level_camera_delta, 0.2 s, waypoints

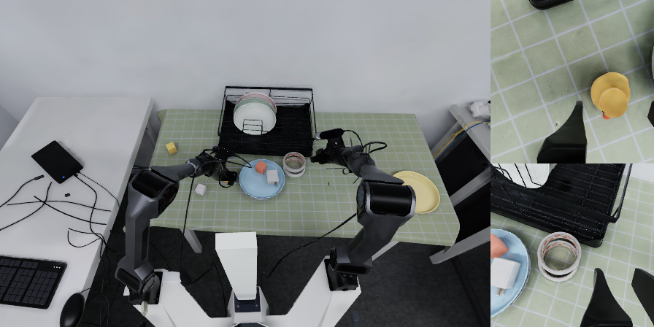R 263 825 590, -18 75 63, 96 0 27, 35. L -111 938 561, 14 94 32, 91 0 -41, 71. Camera 978, -2 83 55, 100 3 0

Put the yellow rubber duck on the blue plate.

R500500500500500500501 L504505509502501499501
